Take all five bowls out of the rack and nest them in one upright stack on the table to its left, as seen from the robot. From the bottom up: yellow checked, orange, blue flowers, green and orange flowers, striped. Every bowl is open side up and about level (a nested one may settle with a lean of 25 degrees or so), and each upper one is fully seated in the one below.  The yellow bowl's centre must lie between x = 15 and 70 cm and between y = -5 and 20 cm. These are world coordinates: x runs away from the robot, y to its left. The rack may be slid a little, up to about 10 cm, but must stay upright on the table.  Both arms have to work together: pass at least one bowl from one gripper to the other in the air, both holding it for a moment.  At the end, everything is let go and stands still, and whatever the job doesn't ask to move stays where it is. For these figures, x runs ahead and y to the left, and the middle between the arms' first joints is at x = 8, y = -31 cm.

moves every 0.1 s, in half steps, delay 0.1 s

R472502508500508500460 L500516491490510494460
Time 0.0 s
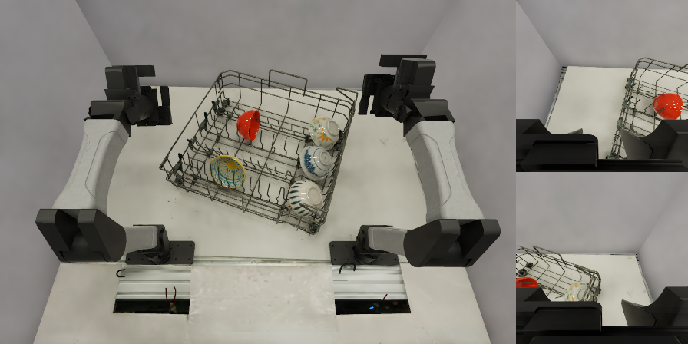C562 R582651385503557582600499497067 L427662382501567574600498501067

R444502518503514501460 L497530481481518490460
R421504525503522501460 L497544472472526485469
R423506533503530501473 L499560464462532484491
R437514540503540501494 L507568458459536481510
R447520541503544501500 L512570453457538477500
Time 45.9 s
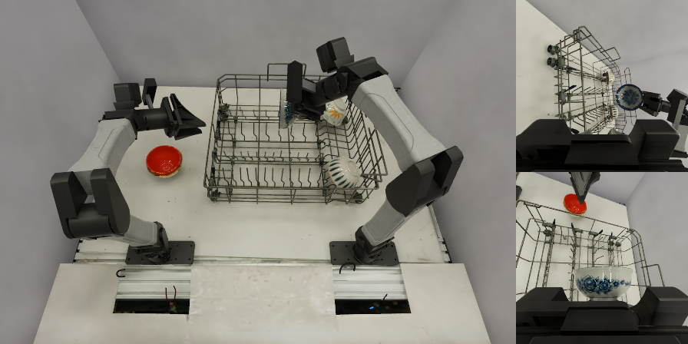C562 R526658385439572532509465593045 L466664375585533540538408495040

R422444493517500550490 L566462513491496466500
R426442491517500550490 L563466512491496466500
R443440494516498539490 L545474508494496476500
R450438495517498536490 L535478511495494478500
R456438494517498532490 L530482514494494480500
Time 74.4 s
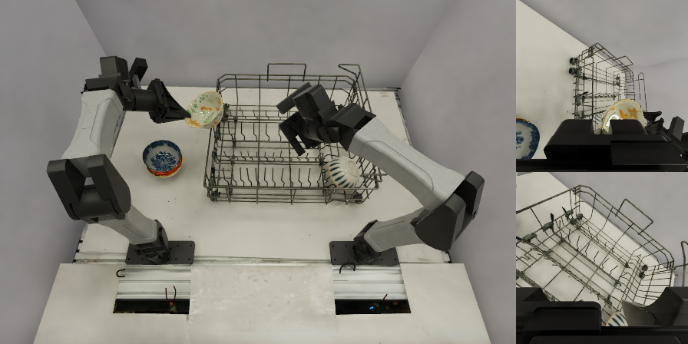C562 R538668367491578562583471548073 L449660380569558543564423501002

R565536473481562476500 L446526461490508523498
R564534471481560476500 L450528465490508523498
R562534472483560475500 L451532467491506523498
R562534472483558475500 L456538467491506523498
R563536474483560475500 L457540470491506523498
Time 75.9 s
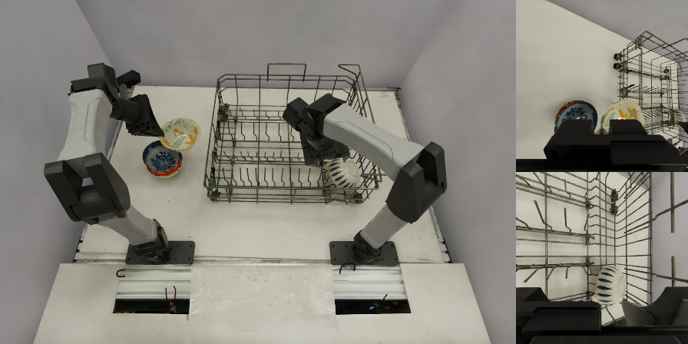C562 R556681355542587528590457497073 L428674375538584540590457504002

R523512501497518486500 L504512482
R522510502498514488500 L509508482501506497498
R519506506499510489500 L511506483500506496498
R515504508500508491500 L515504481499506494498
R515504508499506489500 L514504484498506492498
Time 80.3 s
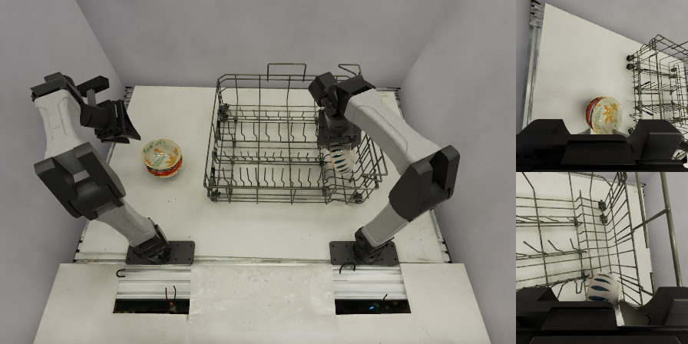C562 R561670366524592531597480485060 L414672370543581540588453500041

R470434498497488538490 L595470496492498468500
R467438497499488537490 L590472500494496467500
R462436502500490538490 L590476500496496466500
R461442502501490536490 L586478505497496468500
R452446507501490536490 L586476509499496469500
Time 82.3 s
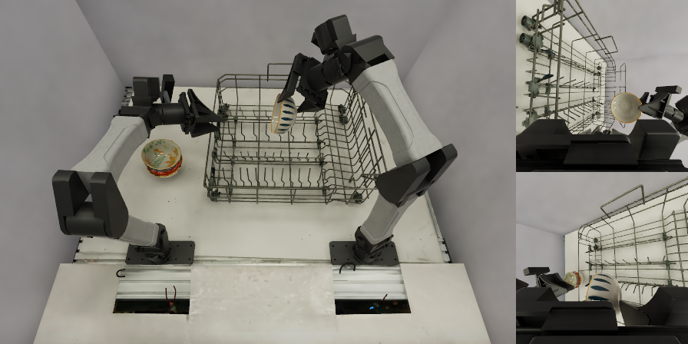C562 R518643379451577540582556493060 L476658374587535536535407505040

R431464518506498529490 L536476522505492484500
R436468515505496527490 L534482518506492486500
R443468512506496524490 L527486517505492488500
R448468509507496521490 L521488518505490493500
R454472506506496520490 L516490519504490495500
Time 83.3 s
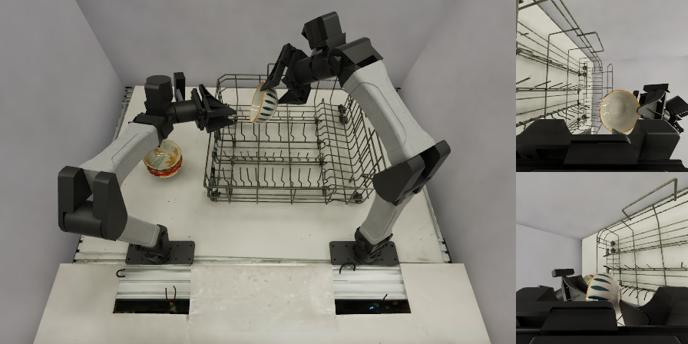C562 R507639382441568543574568495060 L486653375591522537522403503040

R473482500504496512490 L502506517501490502500
R475480500504496512490 L500508518501492502500
R477482499503496510490 L501510515499492503500
R478484496502494508490 L501510515501492502500
R482486496502494508490 L500510513499492503500
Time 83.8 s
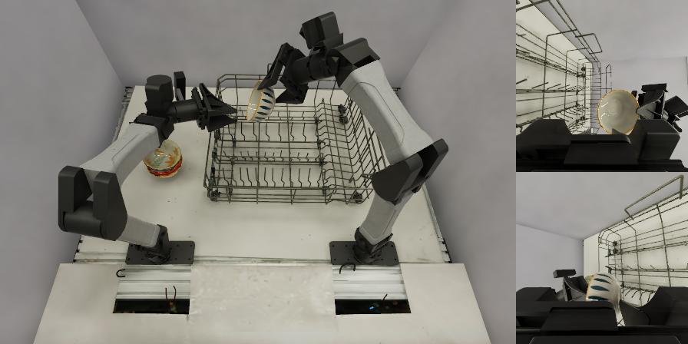C562 R506638383439566543572569495060 L486653376590521538522402502040

R486488498501496506490 L500510509
R492492502 L501508506
R496494502 L501508502
R499496503 L500506500
hold
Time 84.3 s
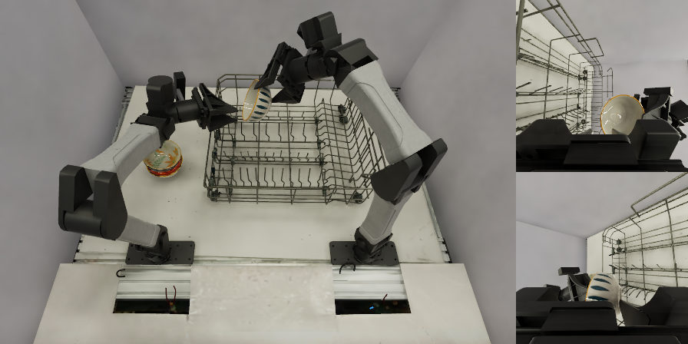C562 R504637383436564542570571497060 L486654378588522541523403503040

hold
hold
hold
hold
L519498506501502506500
L536498513499502512500
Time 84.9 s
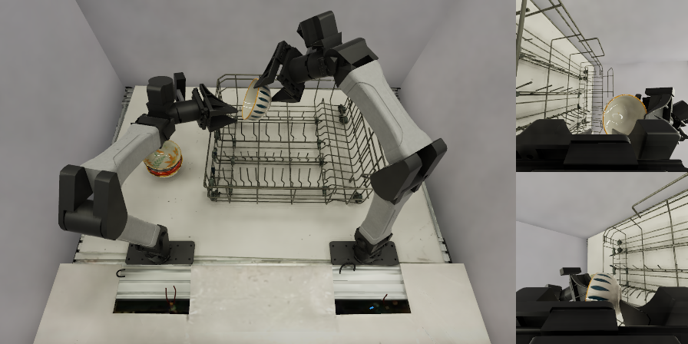C562 R504636383436564543570572497060 L486654378588523541523403504040

L542494516501502515500
L537492519502498512500
L525496518504496507500
L519504519501496506500
L516504519
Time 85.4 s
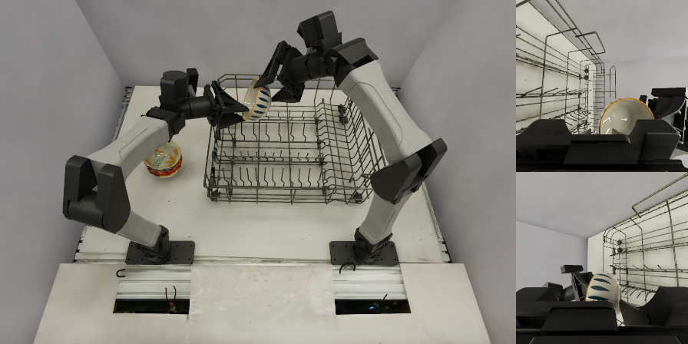C562 R504636383436564543570572497060 L494656380588529539529404505040

L516496519
L516488514
L516486514506498499500
L514484513506498499500
L509482513506498499500
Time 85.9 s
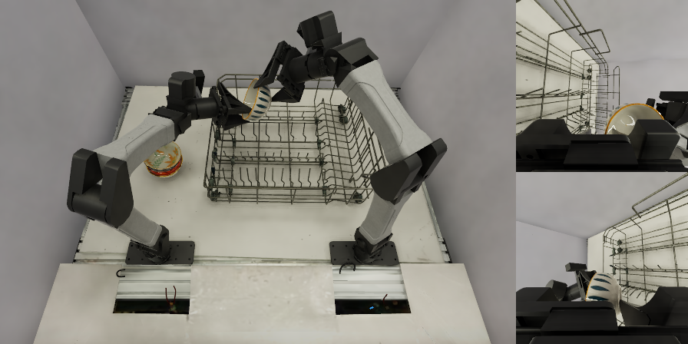C562 R504636383436564543570572497060 L497658381587530538531405505040

L505480513506498499500
L504478512506498499500
L503478510506498499460
L499478507505498497460
L498482505505500497474
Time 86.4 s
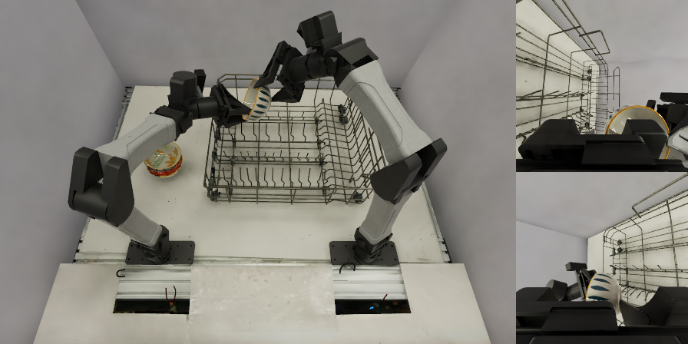C562 R504637383436564543570571497060 L498657382587529539530405504007

L496494502502498499493
L498494501502500499494
L498494501502500499494
L498494501
L498494501
L500494500
L498494501
L500496500
L500496500
L500496500
L500496500
L500496500
L500496500
L500496500
L500496500
L500496500
L500496500
L500496500
L500496500
L500496500
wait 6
R501500497500500500515
R503498496500500500515
R503498496500500500515
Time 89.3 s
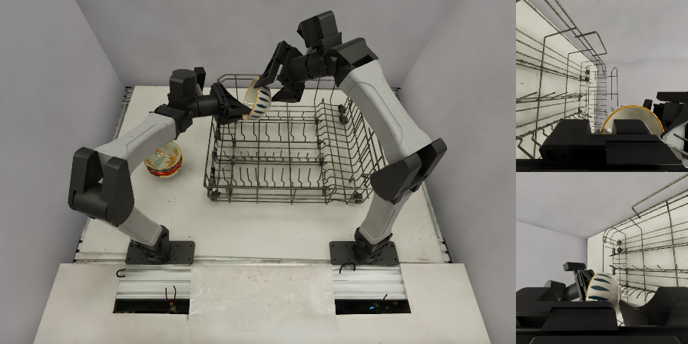C562 R504636383436564543570571497074 L497656382587528540530405503005

R503498496 L501500497498500501495
R523480484 L501500497498500501495
R543464471 L499500498498500501495
R542464469
R563462465 L469502493498500514495
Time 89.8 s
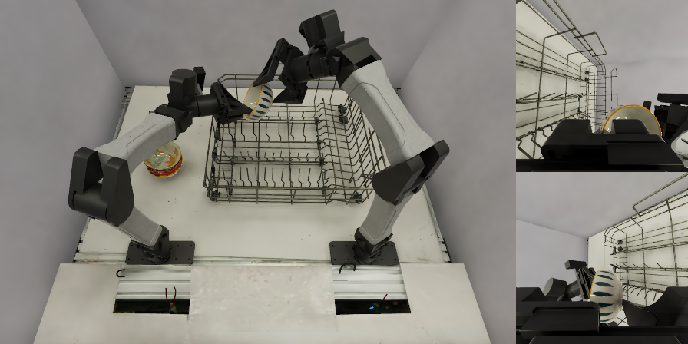C562 R506633380435563543569573498075 L497656382587528540530405503005

R578470468 L441506490499500528495
R574488473495500496500 L436504490500500530495
R578496473495500494500 L423506486500502534495
R579502470494496492500 L418516477498504539495
R569510473492496493500 L430526473494504537495
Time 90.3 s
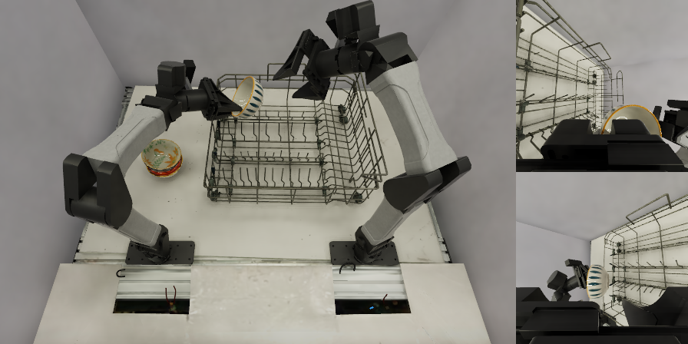C562 R521625376435561546568574499075 L485655383580542542546411501005

R548514480492496493500 L422530471492504540495
R522516482493496495500 L415530467491504543495
R510520486491496496500 L428524470492504536495
R508520489491498496500 L420526472493504538495
R508520489493498495500 L416534469488504542495
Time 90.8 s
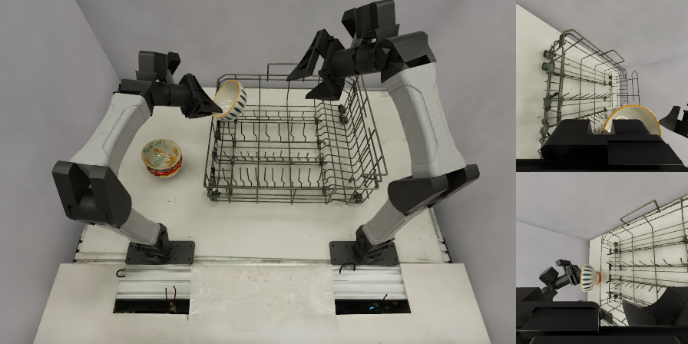C562 R524625375434561545568574499075 L472655382570557543563422500005

R509520491493500495500 L429532472488504538495
R508516494493500495500 L424532474489504540495
R505510497 L416542474485504541495
R504504500 L428542474484504535495
R503502505 L420542476485504540495
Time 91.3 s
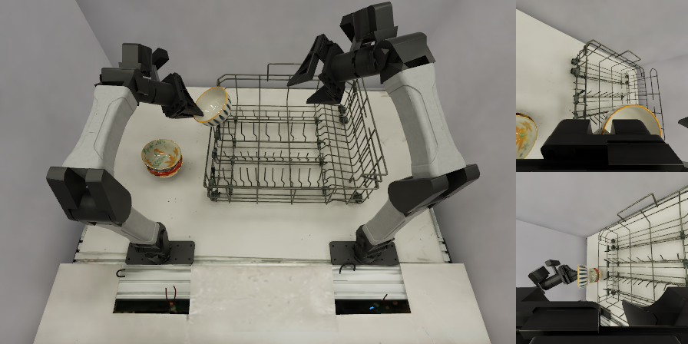C562 R525627373435564542570572497075 L456657379553572544580440500005

R501500506 L416540474485504541495
R501498506 L432536477486504534495
R498498505 L424540476486502539495
R498498505 L422544475485504541495
R500498504 L437538479486504534495
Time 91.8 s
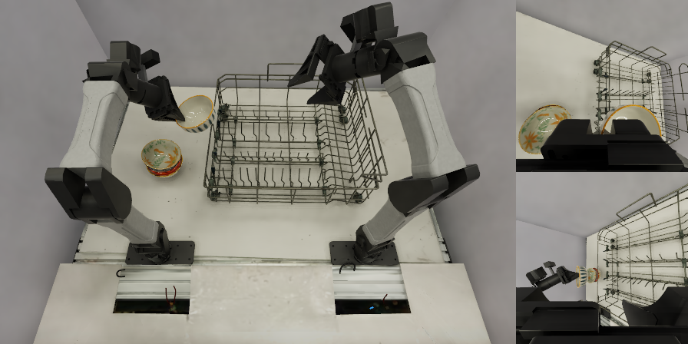C562 R525627373436564542570572497075 L445660377537582543591458501005

R500500504 L435540480488502533495
R500502504 L441542481488502533495
R500502504 L442544480488502533495
R500502504 L456540480488502524495
R500502504 L464544478488502520495
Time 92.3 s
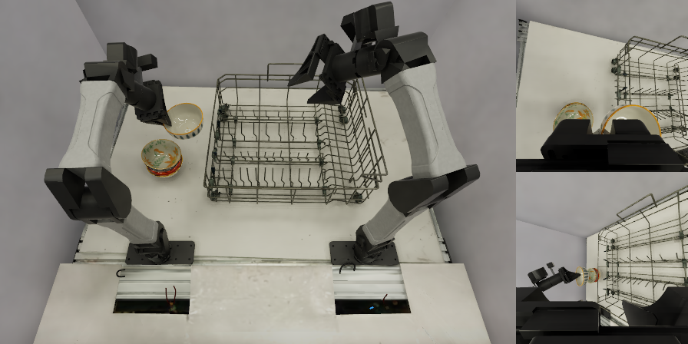C562 R525627373436564542569572497075 L434664376520588542597477501005

R500502504 L468540478490502519495
R500502504 L472538481491502518495
R500502504 L474530484493502517495
R500500504 L478526489497502515495
L480526488496502513495
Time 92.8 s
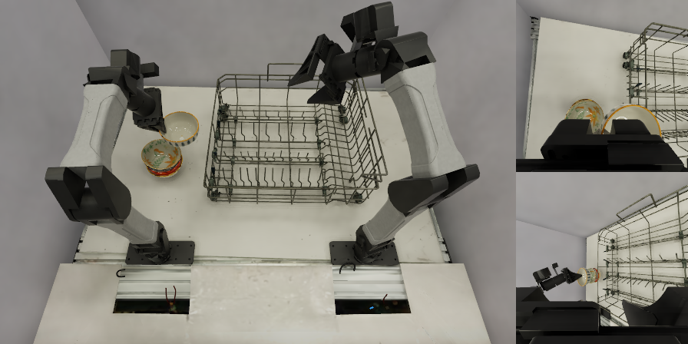C562 R525627373436564542570572497075 L430668375512591540599486502005

L482528487496502513495
L484526486496502513495
L489522488496502509495
L493516490495504507495
L497512490496504505495
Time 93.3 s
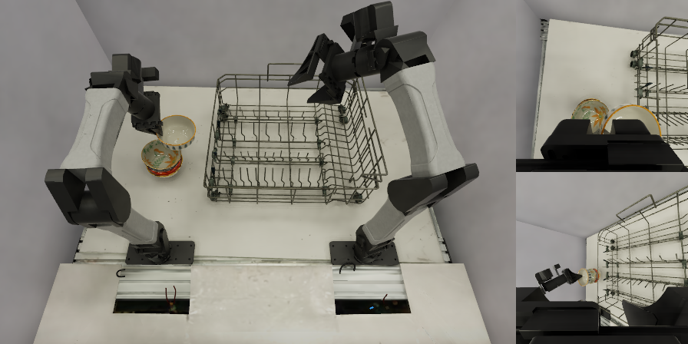C562 R525627374436564542570572497075 L427670374506591540600492503005

L499512489495504503495
L499512489495504503495
L499512489494504501495
L500512491494504501495
L502510490
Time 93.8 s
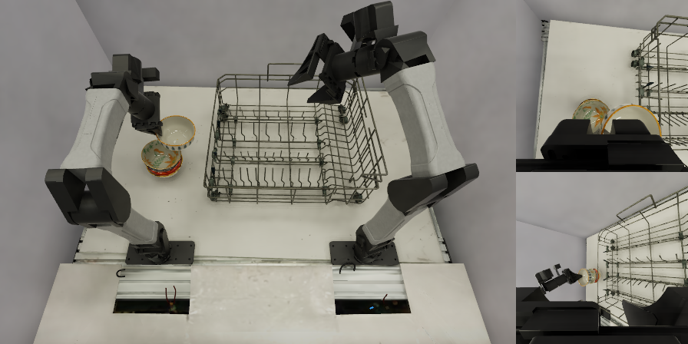C562 R525627374436564542570572497075 L427671374506592540600493502005

L501508493
L501506493
L502504495
L502502495
L500502496
L501502497
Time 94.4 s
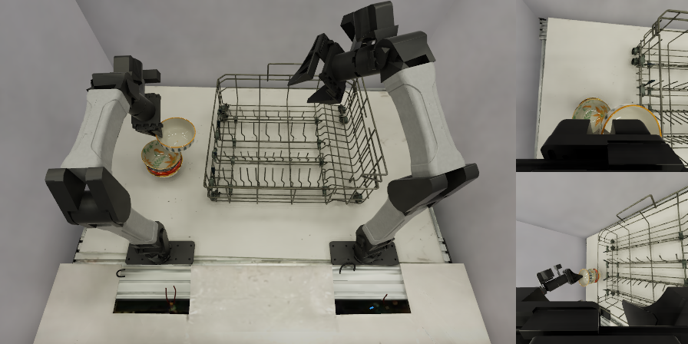C562 R525627374436564542570572497075 L427672373506592539600493501005

hold
hold
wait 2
L472510503
L445522502501500502495
L423530504
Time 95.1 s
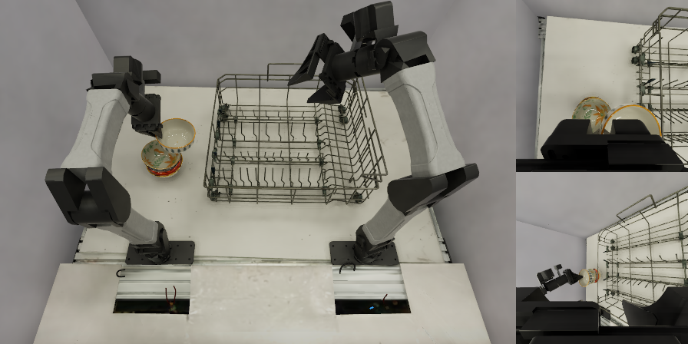C562 R525627374436564542570572497075 L425673372506592538600493501005

L416542508500500504495
L422544514504504503495
L440544520504506503495
L460558519504506500495
L474566520505506502495
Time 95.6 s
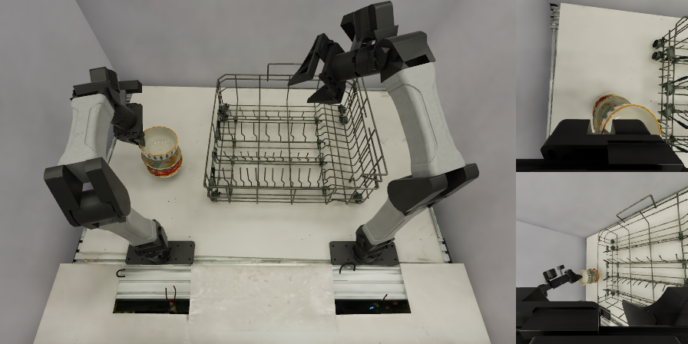C562 R525627374436564542570572497075 L410683371504594535600495503005

L488562520506506499495
L491552521507504501495
L491528525509502500495
L490514523509500500495
L491504521507500501495
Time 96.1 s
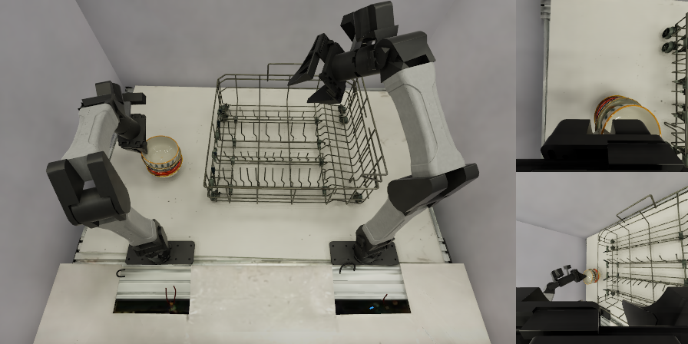C562 R525627374436564542570572497075 L410690371505593535600495501005

L492504515506500499495
L493502513504500500514
L492500511504498500512
L493500508503498501512
L485502506
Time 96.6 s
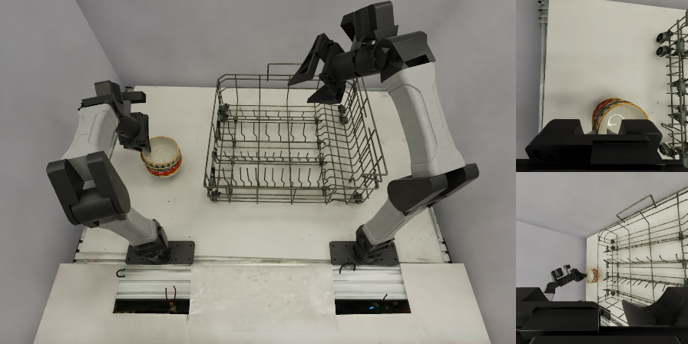C562 R525627374436564542570572497075 L411690372508593537600492500018

L483472493501496506500
L480442479501496506500
L479406464501496506512
L478378453504498507512
L485368440501500506508
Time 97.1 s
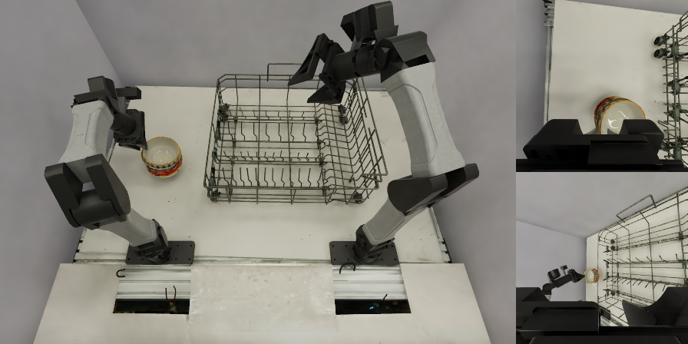C562 R525627374436564542570572497075 L409680371506592540600493501032

L492376428495500503500
L499424437488500499500
L503468449486500498500
L506500461485502497500
L506504472487502498500
